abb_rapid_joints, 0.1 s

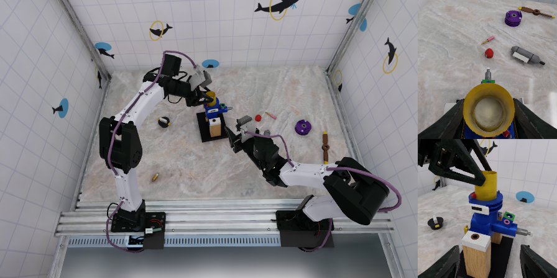R joints 47 78 24 49 14 1, 304 -53 190, 85 52 -9, 52 -85 0, 51. L joints -19 114 101 -41 47 42, 425 33 218, 15 -82 -55, -98 -20 3, 39. Camera -174 2 945, 49 4 -87, 0 -100 -4
T_ROB_R: MoveAbsJ [46.8,78.4,23.8,48.7,14.1,1.4], vmax, fine, tool0;
T_ROB_R: g_MoveTo 50.7;
T_ROB_L: MoveAbsJ [-19.2,113.5,100.8,-40.9,47.3,42.3], vmax, fine, tool0;
T_ROB_L: g_MoveTo 38.8;

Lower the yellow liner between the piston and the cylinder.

T_ROB_R: g_MoveTo 50.4;
T_ROB_L: MoveAbsJ [-22.0,106.4,90.1,-28.7,37.2,28.3], vmax, fine, tool0;
T_ROB_L: g_MoveTo 28.0;
